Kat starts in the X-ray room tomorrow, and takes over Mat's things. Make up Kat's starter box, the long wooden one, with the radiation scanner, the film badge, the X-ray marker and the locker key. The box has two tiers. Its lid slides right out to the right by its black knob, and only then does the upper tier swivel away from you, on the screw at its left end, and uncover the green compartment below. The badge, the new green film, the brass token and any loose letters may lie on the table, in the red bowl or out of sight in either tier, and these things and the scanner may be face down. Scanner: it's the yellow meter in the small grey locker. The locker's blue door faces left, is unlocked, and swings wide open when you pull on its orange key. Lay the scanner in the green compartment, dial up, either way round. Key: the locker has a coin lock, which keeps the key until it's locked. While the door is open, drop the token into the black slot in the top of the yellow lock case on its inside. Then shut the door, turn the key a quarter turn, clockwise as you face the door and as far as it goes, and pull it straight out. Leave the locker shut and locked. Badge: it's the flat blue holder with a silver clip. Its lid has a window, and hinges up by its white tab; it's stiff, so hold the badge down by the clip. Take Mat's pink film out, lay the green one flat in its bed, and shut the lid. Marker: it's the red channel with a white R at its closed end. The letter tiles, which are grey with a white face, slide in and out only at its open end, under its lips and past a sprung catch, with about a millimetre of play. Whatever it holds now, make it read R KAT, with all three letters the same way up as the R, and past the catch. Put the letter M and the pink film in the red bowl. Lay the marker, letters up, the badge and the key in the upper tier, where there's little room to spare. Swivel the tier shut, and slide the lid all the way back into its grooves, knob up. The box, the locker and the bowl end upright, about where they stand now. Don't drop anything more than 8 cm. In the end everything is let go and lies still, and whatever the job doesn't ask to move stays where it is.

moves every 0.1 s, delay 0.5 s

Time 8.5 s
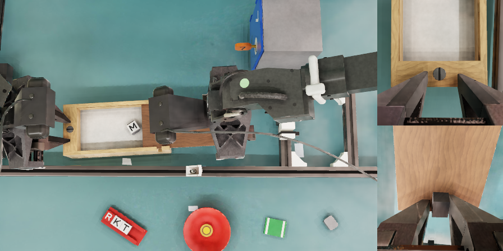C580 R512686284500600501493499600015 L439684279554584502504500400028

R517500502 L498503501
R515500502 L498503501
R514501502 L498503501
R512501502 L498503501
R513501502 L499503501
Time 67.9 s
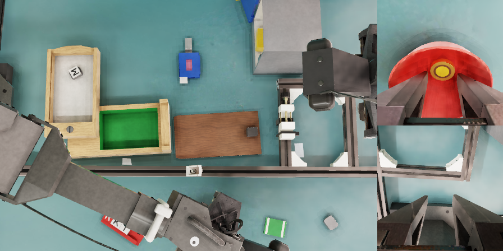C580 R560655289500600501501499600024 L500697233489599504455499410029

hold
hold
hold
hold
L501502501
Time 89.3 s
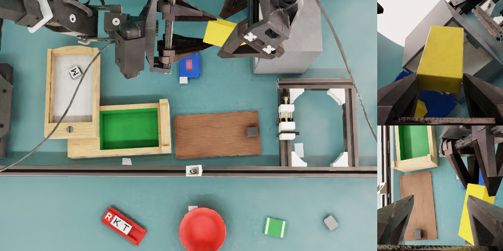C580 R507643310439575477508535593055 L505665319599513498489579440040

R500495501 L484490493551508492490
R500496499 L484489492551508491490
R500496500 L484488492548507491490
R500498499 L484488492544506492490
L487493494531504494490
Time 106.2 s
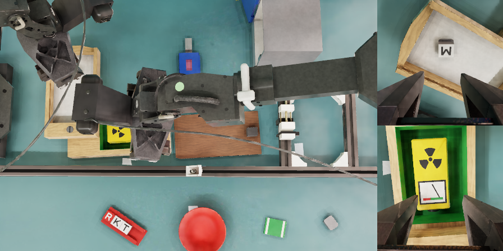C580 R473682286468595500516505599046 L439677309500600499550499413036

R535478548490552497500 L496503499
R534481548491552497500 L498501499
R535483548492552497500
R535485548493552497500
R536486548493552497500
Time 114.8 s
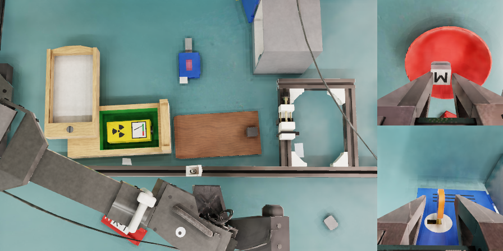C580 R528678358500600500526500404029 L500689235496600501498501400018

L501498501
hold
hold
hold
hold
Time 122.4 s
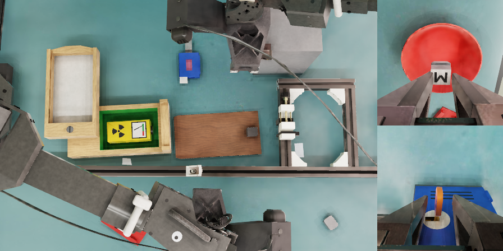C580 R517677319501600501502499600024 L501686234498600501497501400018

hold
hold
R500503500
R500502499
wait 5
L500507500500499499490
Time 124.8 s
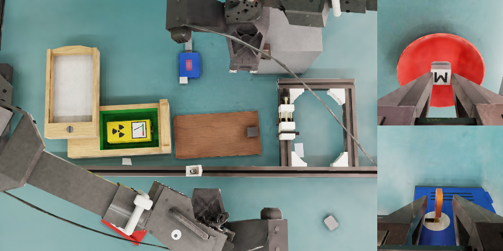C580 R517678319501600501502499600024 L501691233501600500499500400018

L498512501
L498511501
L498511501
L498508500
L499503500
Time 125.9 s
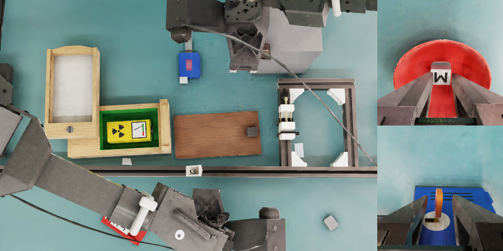C580 R517678319501600501502499600024 L501695234499600501499501400018

hold
hold
hold
hold
hold
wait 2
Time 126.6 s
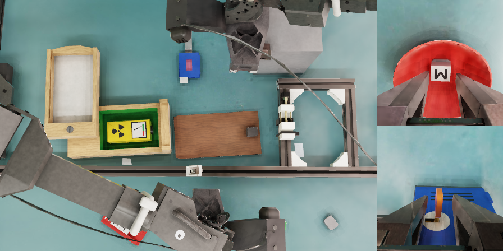C580 R517678319501600501502499600024 L501696234499600501499501400026

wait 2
R499489500
R498478501
R500464498501494501500
R503454495501488502500
R519450484501473503500 L502485499
R533452474500459503500 L503471498
R546467464500450502500 L503459504499502501500
R551480462500447501500 L504449511498505501500
R554496461500446500510 L502450533494512503500
R554506461500446500510 L502454555491517506500
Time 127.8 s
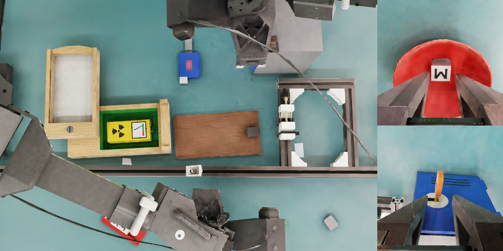C580 R520666317502600501487500599024 L501695234498600501499501400026

R549520465500452500506 L501465573488520507500
R543529470500459500500 L496475579486522509500
R529529480500473499500 L492483576481525507506
R517525488500483498500 L491487572477527504506
R508516495500492499500 L491491572473527499500
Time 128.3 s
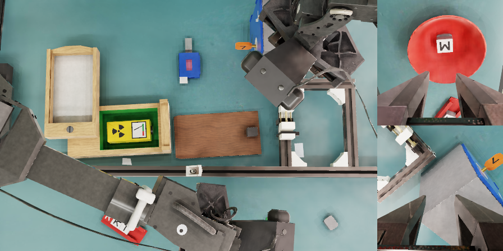C580 R541657301499600501418499557033 L500680240491600497483496402026

R504509497500497499500 L491493572470527496500
R502505498 L490497572468525490500
R502504499 L490503571467524486500
R502504499 L491512569468522481500
R503505499 L491516568469520478500
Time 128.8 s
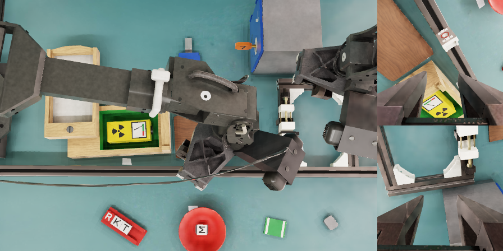C580 R552666293498600501402498519034 L499675273476594476445466424031

R502503499 L493519566472517473500
R501502499 L494522565474514470500
R501502500 L495529558479510472500
L496532550483508474500
L498527532488505481500
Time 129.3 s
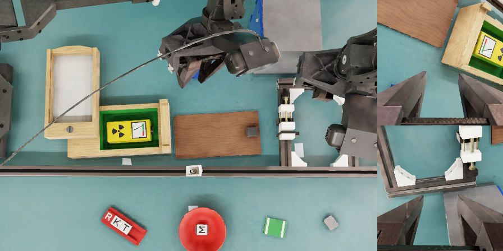C580 R553667293498600501402498519034 L495676304481580443413460473031

L499520518492502487500
L501509506495501494500
L501503502497500497500
L501499501498500498500
hold
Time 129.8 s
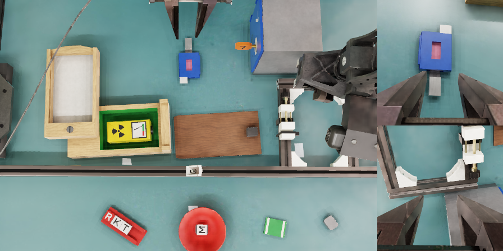C580 R553667293499600501402499519034 L493690329498565424400494497031

hold
hold
hold
hold
L499499502
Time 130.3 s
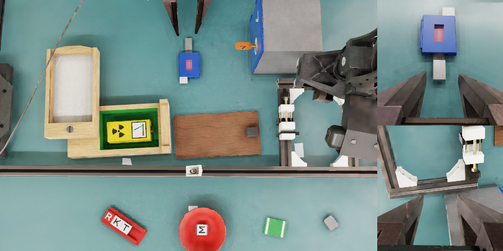C580 R553667293499600501402499518034 L493692330500563422400498499031

L499499502
hold
hold
hold
hold
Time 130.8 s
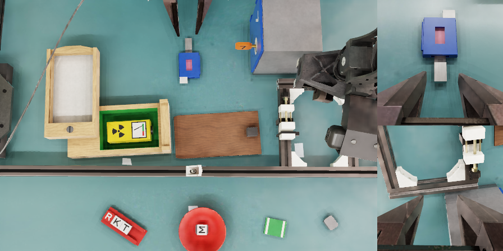C580 R553667293499600501402499518034 L493692330500562421400499499031

R485500503500499498500 L500505500496500500500
R471501506500497497500 L501509500493500500500
R459498508500497497500 L500513502491500500500
R468497508 L500509503494499500500
R468497509501499498500 L500506500496500499500
R464498509501497496500 L500505496
R458499510500496495500 L500505494
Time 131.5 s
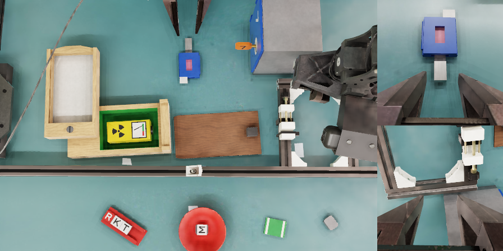C580 R549669293502600501401502516034 L493693330501559419400499499031

R469498509500498497500 L500505494
R469499509500499497500 L499506491
R464500510500497496500 L499507490
R459501511500496495500 L499507489
R470499509500498497500 L499505489
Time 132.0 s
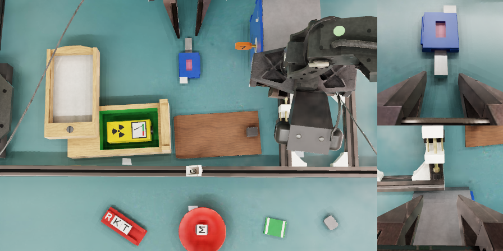C580 R534670296509600501401509511034 L493696330502554416400501498031

R470501509500498498500 L500503490
R466503510500497497500 L499503490
R461506512500497496500 L499503490
R471501510500498498500 L500502491
R472504509500498497500 L500501492
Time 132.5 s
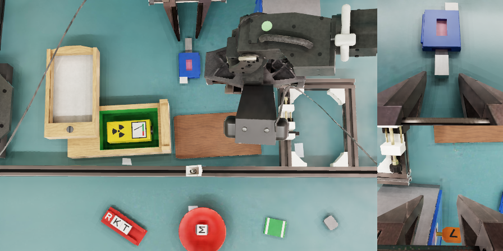C580 R521673299518598501402518507034 L493698329503554416400501497031

R469507510500498497500 L499501493
R466510510500497497500 L500501493
R475504509 L499501493
R479503508500499499500 L500501494
R481502507 L499501494
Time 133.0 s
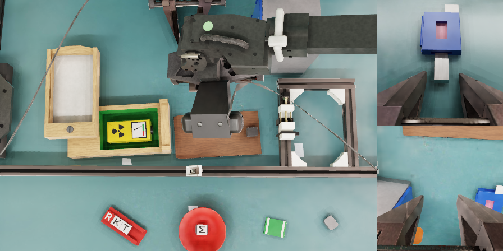C580 R508678302526597501403526502034 L493699328503553415400501497031

R483503506500499500500 L500501494
R485500507 L499501494
R488497506500499501500 L499501494
R489495506 L500501494
R491492506 L500500494
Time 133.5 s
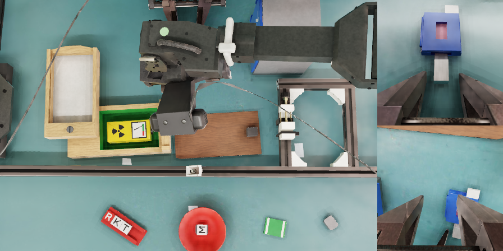C580 R498687304532595501405532499034 L493699328503553415400501497031

R492490505 L500501494
R492491505501500502500 L500501495
R492492505 L500500494
R492493505 L499501495
R493491505 L500501494
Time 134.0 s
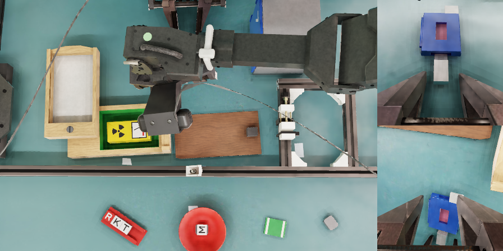C580 R494692304535594501406535497034 L493699328503553415400501497031

R495488504 L500500494
R496485504 L500501495
R496486504 L500501495
R496486504 L500501495
R496485504 L500501495
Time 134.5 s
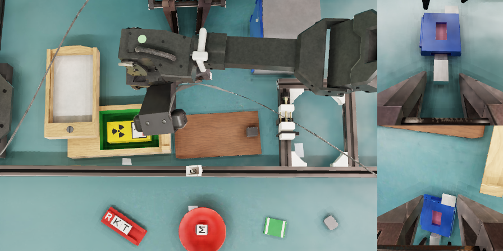C580 R492694305536593502407536497034 L493699328503553415400501497031

R496486502 L500501495
R497488502 L499501495
R497489502 L500501495
R498492501 L500501496
R499494500 L499501496
R499497500 L499501497
L500501496
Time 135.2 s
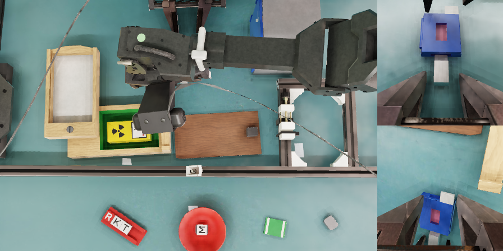C580 R492693306535594502406535497034 L493699327503553415400501497031

L500501496
L500501496
L500501496
L500501496500501501469
L500501496500501501469
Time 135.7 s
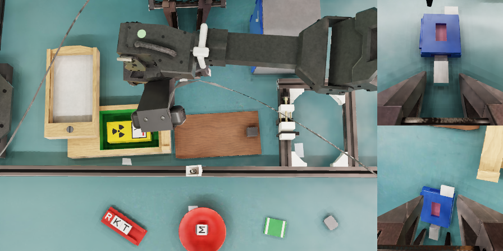C580 R491691306533594502406533497034 L493699327503553415400501497031

L500501497500500501481
L499501499500500501487
L499501498499500501487
L499501499500500501487
L498502499
L499503499
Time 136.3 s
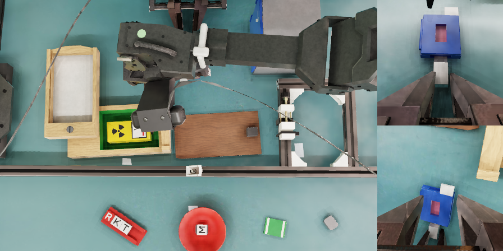C580 R491691306533594502406533497034 L493699326502553415400500498013

L499504499
L500505499
L499505499
L499505498
L500505499
L499505499
L499505499
L500505499
L499505499
L499505499
L500505499
L499505498
L499505499
L499505499
L499506499
L499505499
L499505499
R502507499 L499505499
R503512498499501500500 L500505499
R503511498 L500505499
R503510500 L500505499
R503510500 L499505498
R502508500 L499505500
R503508500 L499505500
R502510500 L499504499
R503510500 L500505499
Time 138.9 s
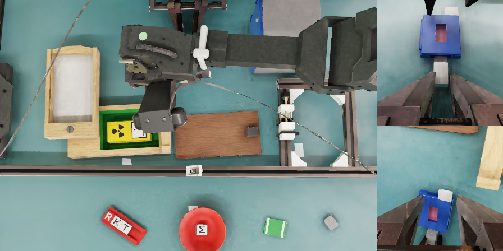C580 R491694306533594501406533497034 L493699326502553415400500498013

R503511499 L500505499
R504514500 L499506499
R504513500 L499505498
R504511499 L499506499
R504510499 L499504499
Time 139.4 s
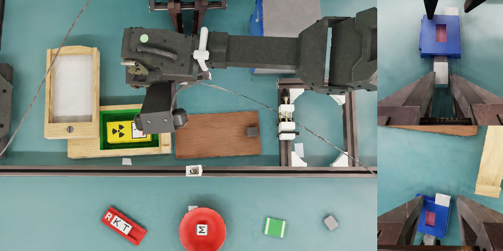C580 R491696306532595502405532497034 L493699326502553415400500498013

R504509499500501497500 L500505499
R504508500 L500505499
R502506500 L499505499
R501504500 L499505499
R501504500 L499505499
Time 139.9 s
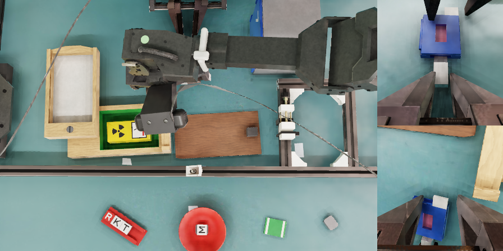C580 R491697305531595501405531497034 L493699326502553415400500498013

R501504501 L499505499
R500503500 L500505499
R501503501 L499505500
R501503501 L499505498
R501503501 L500505500
R501503500 L500505499
R504501500500500498500 L500505499
R508500501499500496500 L499505498
R509498501499500495500 L499505500
R509498502500500495500 L500505499
R506498502500500497500 L499505498
R503498503 L499505499
R502498502 L498505499
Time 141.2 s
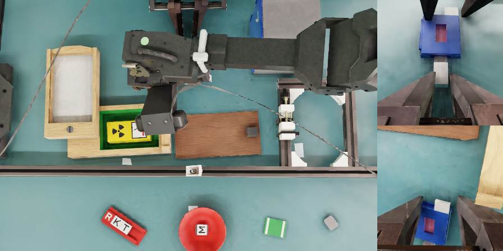C580 R492698305534594501406534497034 L493699326502553415400500498013

R502497503 L499505499
R503493502 L499505499
R504489503 L498505499
R506484502 L498505499
R508478502 L498505499
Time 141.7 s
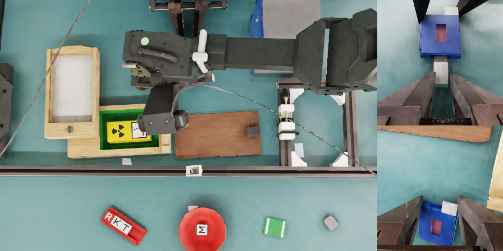C580 R494698305538593501407538498035 L494699326502553415400501498013

R511475503 L497506499
R512473503 L497505500
R515476503 L497506499
R514478504 L496506500
R509482504 L497506500
R509485503 L497505500
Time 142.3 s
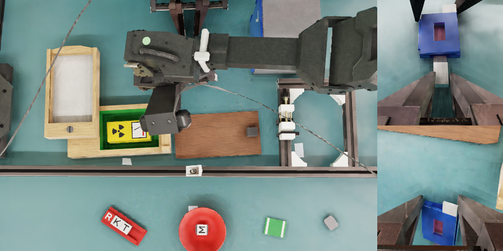C580 R497696305539592501408539498035 L494699326503553415400501497013

R509487502 L497505500
R509488502 L497506500
R506489503 L497505500
R505489502 L497505500
R506490502 L497505500
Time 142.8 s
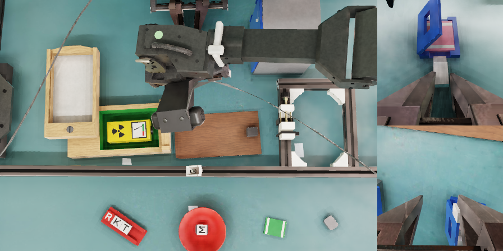C580 R502692305541591501409541498035 L494699326503553415400501497013

R507490503 L497506500
R507490503 L497505500
R505490503 L497505500
R503490503 L497505500
R501489502 L496506501
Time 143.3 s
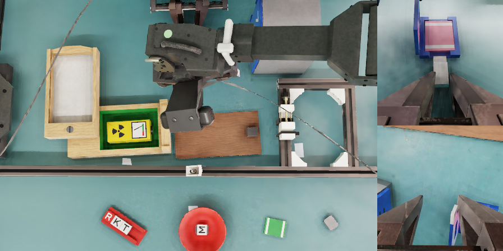C580 R506692305541591501409541498035 L494699326503553415400501497013

R500489502 L497506500
R500489502 L497505500
R500489502 L497505500
R499490502 L497506500
R499493501 L496505501
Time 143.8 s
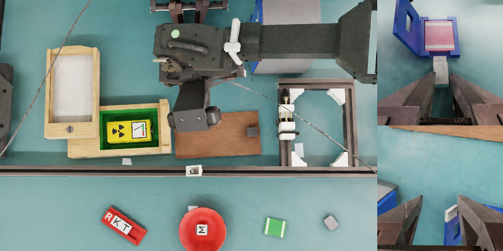C580 R508692305540591501409540498035 L494699326503553415400501497013

R500496501 L497506500
L496506500
L496506501
L497506500
L497505501
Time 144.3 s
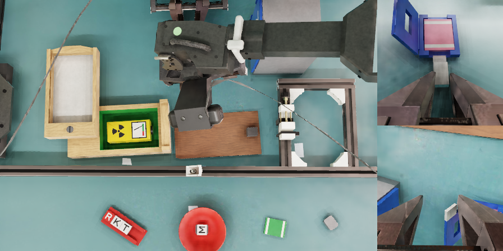C580 R508689306539592501408539498035 L494699326503553415400501497013

L496506500
L496506500
L497505500
R500491500 L497505501
R500483500 L497505501
R495480503503507502500 L497506501
R489481505506515505500 L496506501
R483493509511531510500 L496507501
R479500510514542513500 L496506501
R477505511514548516500 L496506501
R479509510512550516500 L496506502
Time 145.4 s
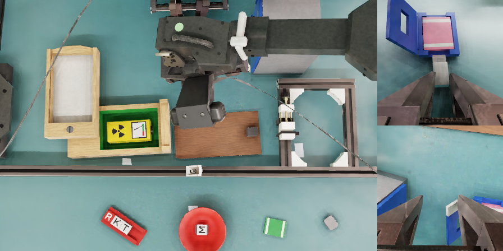C580 R509684306539592501408539500035 L494699326503552415400501497013

R481511508510551515512 L496506502
R482514508509551515512 L496507502
R484516506506548514507 L496506501
R484517505504544514500 L496506502
R488516504502532510500 L496506501
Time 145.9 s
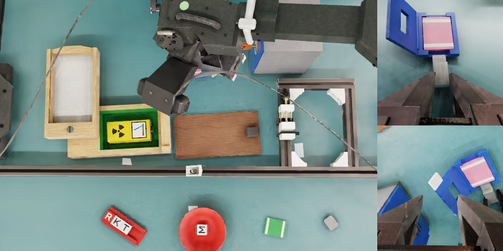C580 R502683312523597500424518562035 L494699326503552415400501497013

R491513502501522508500 L496506502
R493509499501511505500 L495506502
R494505498500504503500 L496506501
R495504499 L496506502
R495503498 L496506501
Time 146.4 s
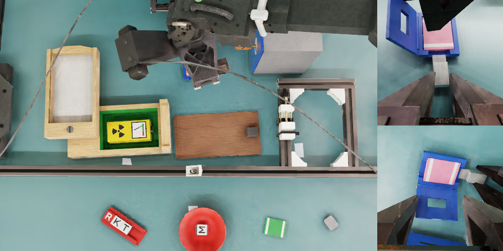C580 R498688315504600501482500598046 L494699326503552415400501497013

R496503499 L496506501
R495503498 L496506501
R496503498 L496506501
R497503499 L496506502
R498503498 L496506502
R499503498 L496506502
R499502500 L496506502
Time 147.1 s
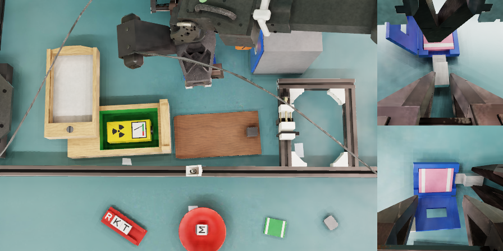C580 R497689315501600501490499600046 L494699326503552415400501497013

R499502499 L496506502
R500503500 L496506502
L496506501
L496506501
L497506501
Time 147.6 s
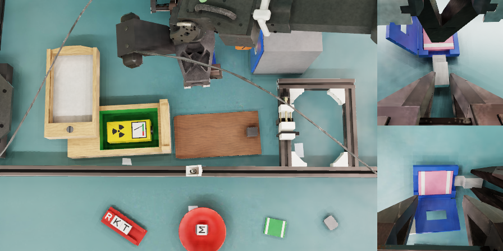C580 R496689315500600501491499600046 L494699326503552415400501497013

L496506501
L496506502
R500508498500498500500 L496506501
R499513497500496500500 L496506502
R500515497500495500500 L497506501
R502515496500496499500 L496506501
R503514497 L496506502
R504514497 L496506502
R505513498 L496506501
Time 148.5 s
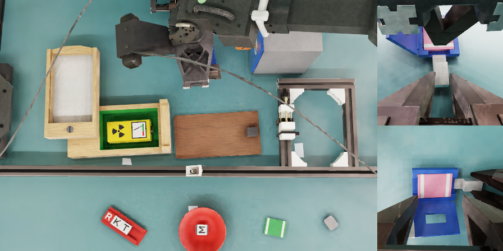C580 R495691316499600501490499600046 L494699326503552415400501497013

R505510498 L496506502
R505511498 L496506502
R504511498 L496506502
R504510498 L496506501
R505507497 L496506501
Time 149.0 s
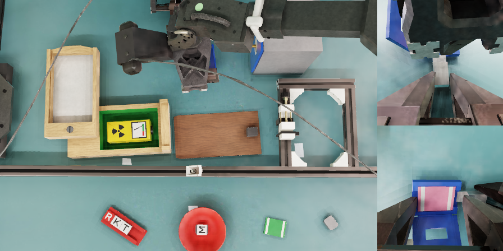C580 R494696315499600501488499599046 L494699326503552415400501497013

R506506498 L496506502
R506505498 L497505502
R505505498 L496505502
R505505498 L496505502
R505504498 L497505502
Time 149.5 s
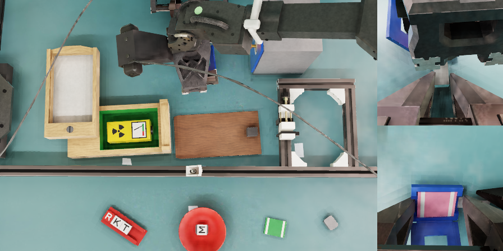C580 R494698315498600501488499599046 L494699326503553415400501498013

R503503499 L496505502
R501502499 L496506502
L497505502
R501501499 L497505502
L496505502
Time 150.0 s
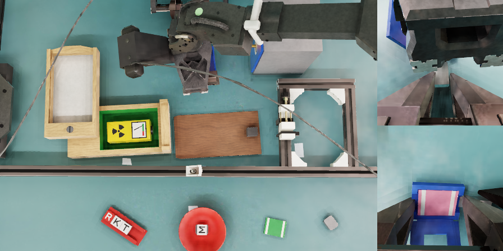C580 R495699315499600501487499599046 L494699325502553415400501498013

L497505502
L496505502
L496505502
L496505503
L497505502
L497505502
L496505502
L497505502
L496505502
L497505502
L497505502
L496505502
L497505502
L496505502
R500501500500500500460 L497506502
R500499500500500500460 L496505502
R500500501500500500462 L496505502
R500499501500500500462 L497505502
R500500501500500500462 L497505502
L496505502
L497505502
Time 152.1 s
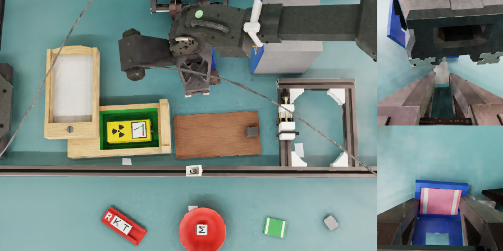C580 R495699314500600501486499599039 L494699325502553415400501498013

L496505502
L497505502
L497505502
L497505502
L497506502
L496506502
L496506502
L497505502
L496505502
R500495501 L496505502
R500492500 L496505502
R500481496 L496506502
R500470491 L496505502
R499456475 L496505502
R499445458 L495505503
R496451451501500504490 L495506504
R496461452501499504490 L496505504
R497469456500499504490 L496505504
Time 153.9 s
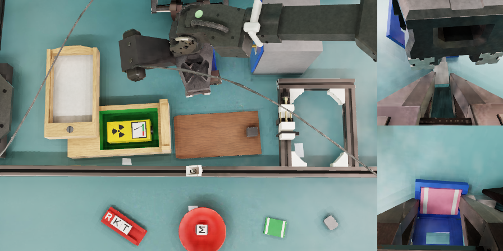C580 R497698313502600501486500599039 L495699325503553415400501498013

R498476471500500503490 L496505504
R498478471500501503490 L496505504
R498480466500501503490 L495506505
R498478459500501504490 L496505504
R497479465500499504490 L496506504
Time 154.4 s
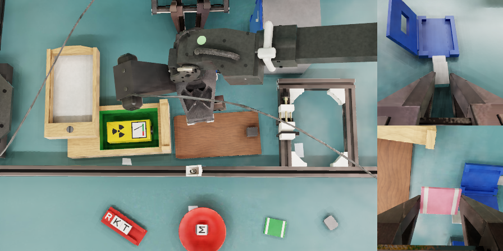C580 R497685297503600501486499599039 L495699325502553415400501498013

R496480465500499505490 L496505504
R496481464500501505490 L496505504
R496481459500501505490 L496506504
R495481466499500505490 L496505504
R496485464499499504490 L496505504
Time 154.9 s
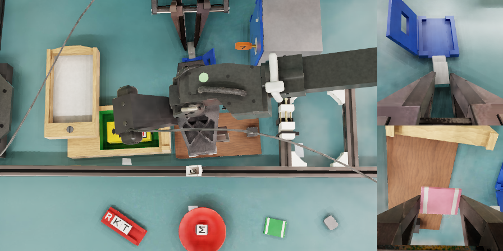C580 R499682281505600501485499599039 L495699325502553415400501498013

R496487462499500504490 L496505504
R497490458499501504490 L496506504
R498493464 L496505504
R498499464 L496505504
R497501463 L495506505
